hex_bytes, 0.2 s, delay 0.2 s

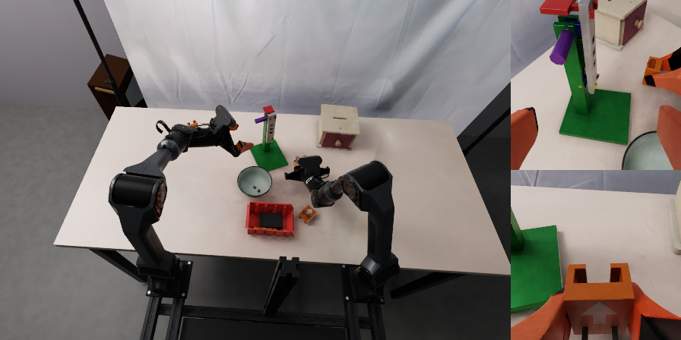R 193 886 608, -16 43 89, 99 0 17, 39. L -31 728 607, 74 50 45, 52 0 -85, 90. Camera 943, 2 84 54, 100 -2 0

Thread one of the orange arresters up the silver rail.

85E70D8D38A08117BCFFF800800800800800800191
